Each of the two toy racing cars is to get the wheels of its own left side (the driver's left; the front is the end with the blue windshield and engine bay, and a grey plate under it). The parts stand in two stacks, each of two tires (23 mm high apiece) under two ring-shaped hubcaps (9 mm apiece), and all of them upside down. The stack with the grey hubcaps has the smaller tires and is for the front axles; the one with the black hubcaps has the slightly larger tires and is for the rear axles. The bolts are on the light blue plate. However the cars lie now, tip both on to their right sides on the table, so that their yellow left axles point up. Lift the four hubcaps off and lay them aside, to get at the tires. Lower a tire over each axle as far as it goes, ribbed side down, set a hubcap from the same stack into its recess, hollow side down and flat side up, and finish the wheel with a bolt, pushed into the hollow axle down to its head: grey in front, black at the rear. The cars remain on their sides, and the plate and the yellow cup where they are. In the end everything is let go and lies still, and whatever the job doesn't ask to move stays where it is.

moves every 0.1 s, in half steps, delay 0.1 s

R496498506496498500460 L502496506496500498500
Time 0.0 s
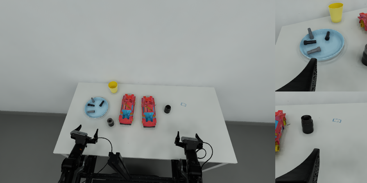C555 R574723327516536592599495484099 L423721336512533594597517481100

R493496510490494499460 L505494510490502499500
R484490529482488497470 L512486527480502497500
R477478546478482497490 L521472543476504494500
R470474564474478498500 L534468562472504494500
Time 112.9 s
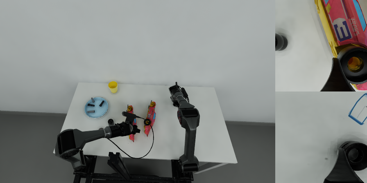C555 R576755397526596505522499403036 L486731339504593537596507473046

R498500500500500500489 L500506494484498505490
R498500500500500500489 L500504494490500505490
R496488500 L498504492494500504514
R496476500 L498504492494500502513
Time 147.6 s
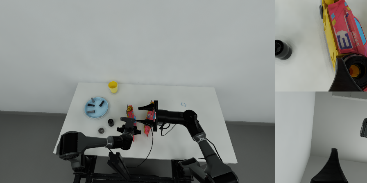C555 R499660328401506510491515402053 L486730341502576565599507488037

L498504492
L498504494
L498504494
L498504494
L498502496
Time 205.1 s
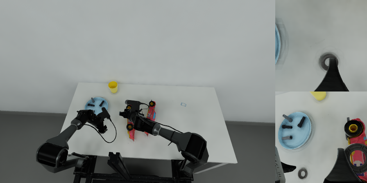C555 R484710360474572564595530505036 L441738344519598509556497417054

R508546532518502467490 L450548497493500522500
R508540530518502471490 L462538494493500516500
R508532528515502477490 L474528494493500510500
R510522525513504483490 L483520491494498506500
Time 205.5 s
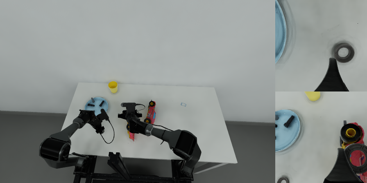C555 R483719364484569570599514509036 L434744345508599508555502417054

R509516523509504485490 L489516491494498504500
R511512521507504488490 L491514491494498502500
R511510519507504490490 L491514489494498502500
R511506515505504492490 L491514489494500502500
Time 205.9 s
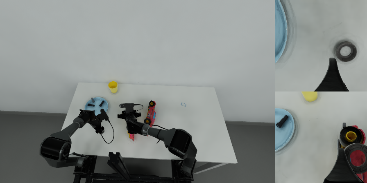C555 R483722366488568573599507510036 L434744345507599507555502417054

R511502515506504496490 L493512490
R511500517504504496490 L496508494
R511502521504506498490 L498504498
R511500517502506498490
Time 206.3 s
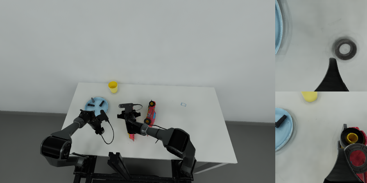C555 R482724368489567574599504511036 L433746343506600505556500417054

R513498513
R513496511
R515496509
R515496509
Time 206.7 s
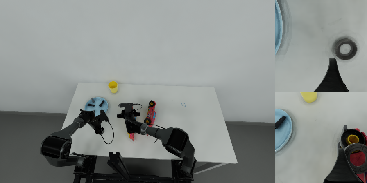C555 R482724369489566574599504511036 L433746343506600505556500417054

R513496509
R512496507
R510498503
R506498502
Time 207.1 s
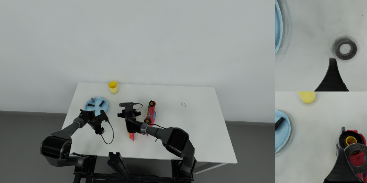C555 R483724370490566574599504510036 L433746343506600505556500417054

R504498500
hold
hold
hold
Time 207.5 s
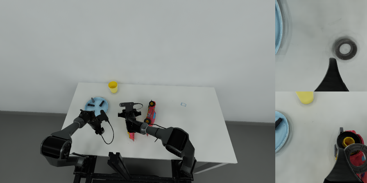C555 R484724370491566574600503509036 L433746343506600505556500417054

hold
R499502508 L500510500
R499506516 L502522502
R498510530498500498490 L504538502
R494514536 L504546504
R490516535 L506544504
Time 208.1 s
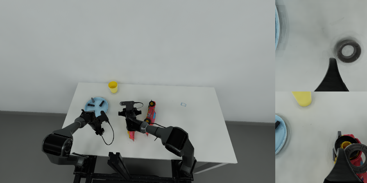C555 R485724372493566575600503507036 L432749343506600504556500417054

R488520529496496498490 L508536503
R487522523494496500490 L510530501
R487520517494496500490 L508522501
R489520509 L508512500
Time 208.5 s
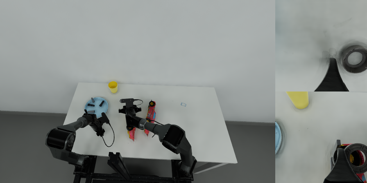C555 R485726378495566575600500507036 L432757344505600505556501417054

R488522503 L508504500
R488520499 L508500500
R490518497 L508500500
R490514495 L508500500
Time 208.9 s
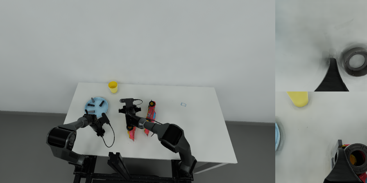C555 R485728379495567574600500507036 L432758344505600505555501417054

R492512493 L506500500
R491512491
R491512489
R489512491
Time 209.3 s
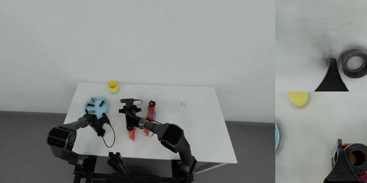C555 R485729379495567574600501506036 L433758344506600505556501417054

R489510491
R489510491
R489510491
R489510491
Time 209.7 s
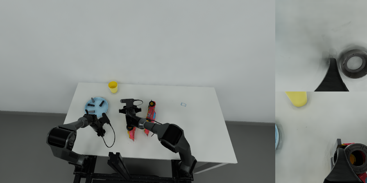C555 R485729379495567574600501506036 L433758344506600505556501417054

R489510491
R490510493
R492508493
R496508494
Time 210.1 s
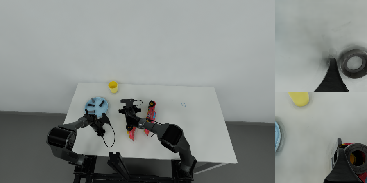C555 R484729379494567574600501507036 L433758344506600505556501417054

R498508496
R500508498
R502508498
R502508498
R502506498
R502506498
R502506498
R502506498
R502506498
R502504498
R502492498 L500500500500500500471
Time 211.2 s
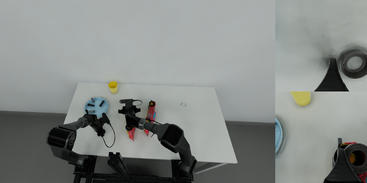C555 R484729379493567574600502508036 L433758344506600505556501417054

R502480500 L500500500500500500471
R503472480 L500500500500500500483
R504464464 L500500500500500500490
R504466470 L500500500500500500490
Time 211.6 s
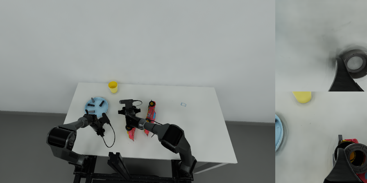C555 R483729376493569572600501509036 L433758344506600505556501417037

R506456476506502502490 L500500500500500500490
R509448479508504503490
R511448485508504503490
R508454500506504506490 L500490500
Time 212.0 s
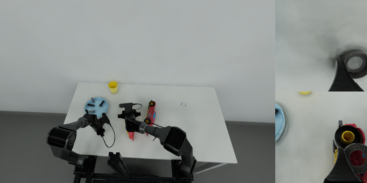C555 R484728369493570571599499510036 L433758344506600505556501417037

R505462512506504506490 L500484500
R505466518506504506490 L498478500
R503466520506504506490 L498474502
R503466522506504506490 L498472502
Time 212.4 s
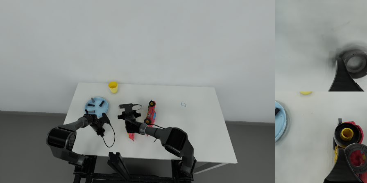C555 R484728368493570571599500510036 L433757344506600505556500417037

R503468524506504506490 L496472502
R503468524506504506490 L496472502
R501468522508504505490 L496478502
R499468520508502505490 L496484504
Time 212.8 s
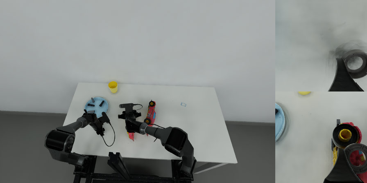C555 R484728368493570571600500510036 L434754344507600504556500417037

R499468520506502506490 L494488504
R497468520506502504490 L494490504
R499466520508502503490 L494490502
R499472516506502504490 L496490502
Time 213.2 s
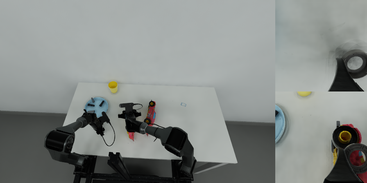C555 R484727369493570571600501509036 L434753344507600504556500417037

R503482510 L496492502
R502486508 L498494502
R502488504
R502490502
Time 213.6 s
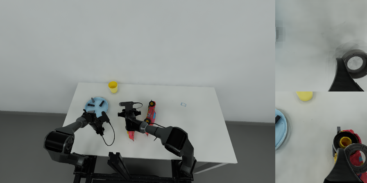C555 R484725371492568573600502509036 L433752344506600505555501417037

R502494500
hold
hold
hold
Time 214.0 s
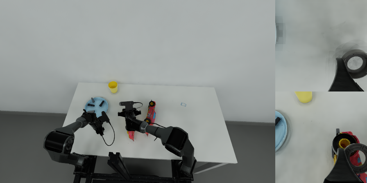C555 R484724371493568573600502508036 L433752344506600505556501417037

hold
R496504506
R495506514500498498490
R490512529498498496490
R488522535496498494490
R488528531496498494490
R489532523494498496490
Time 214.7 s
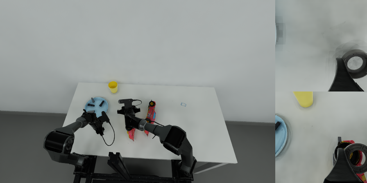C555 R483723376493567574600500509036 L433752344506600505556501417037

R489532517494498498490
R491526511494498500490
R492528504
R492528500
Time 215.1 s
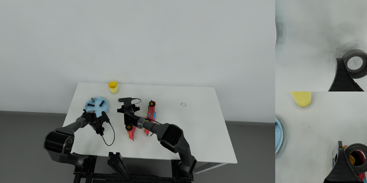C555 R483726379495568573600498509036 L433752344506600505556501417037

R492528497
R494526494
R494522492
R493520490
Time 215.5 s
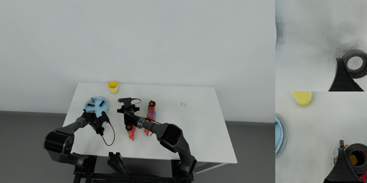C555 R483727379495568573600498509036 L433752344506600505556501417037

R493520488
R493520488
R493520488
R491520491
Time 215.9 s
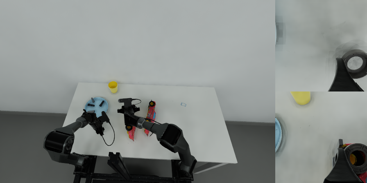C555 R483728379495569573600498508036 L433752344506600505556501417037

R491518491
R491516491
R491518491
R491518491
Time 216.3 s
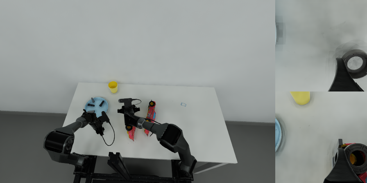C555 R483728379495569573600499508036 L433752344506600505556501417037

R492514493
R496510496
R498508498
R500508498
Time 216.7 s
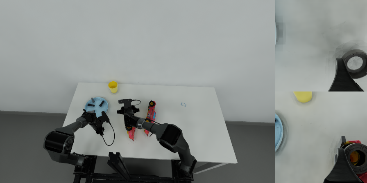C555 R482729378494569572600499509036 L433752344506600505556501417037

hold
hold
hold
hold
R500500500500500500514 L512486497502500494490
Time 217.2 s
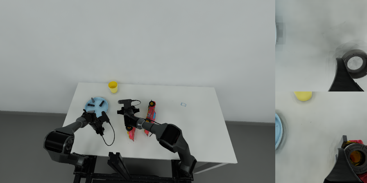C555 R482730378494569572600499509036 L433752344506600505556501417037

R500498500500500500512 L526472496501500488490
R500500500500500500508 L544454493503500480490
L557442488502502472490
L565434486500502468490
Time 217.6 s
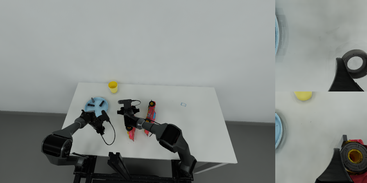C555 R482730378494569572600499509047 L437747344512599507556499417037

L549456487499502478490
R500490498 L549454487499502476490
R502482494 L555448485500504474490
R503474492 L565436484502504468490
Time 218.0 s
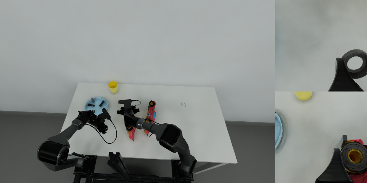C555 R482730377494569572600499509047 L444739343525596508556493417037

R501474492 L551450487500504474490
R525454486494506506508 L561436484500504468490
R551436483489510511508 L573418481502506460490
R571432480485514517505 L577408479501506458490
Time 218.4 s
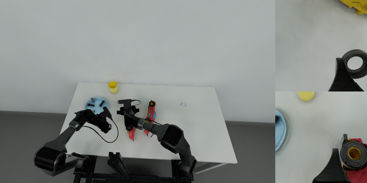C555 R482728376493570571599500511050 L451731341537592509554487417037

R583440483481516519500 L575412479501506458490
R585450485481518521500 L567418480502504462490
R577454479481516523500 L563420482502506464490
R570456474482514525500 L563420482502506464490
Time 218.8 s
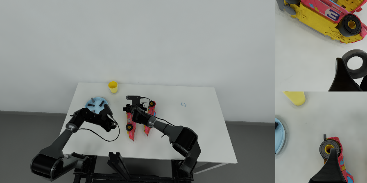C555 R492718373490575566599511503055 L462717339556582510549477416037

R564456470482514527500 L561420482502506464490
R556456466484512529500 L559418480502506462490
R548454463486510529500 L557416480502506462490
R542456463488510529500 L555416483502506462490
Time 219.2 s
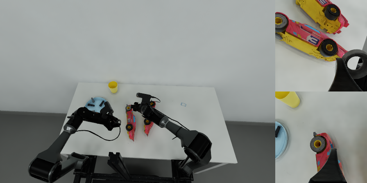C555 R503711369484579559597524493055 L470705337570571510543470415037

R536456462488510531500 L555414483502506462490
R531456458486508531500 L553412481502506462490
R527458458488508531500 L551414481502506464490
R523458454488506531500 L549412481502508462490
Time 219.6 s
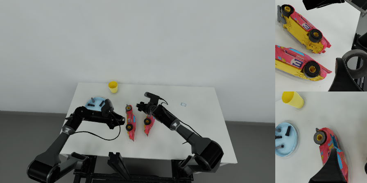C555 R509703362473579555590541485055 L479691335584554510534463414037

R519458455488506533500 L547412481502508462490
R515460455488506531500 L545412483502506462490
R509458455488506533500 L543410481504506462490
R507456453488504533500 L541408483504506462490
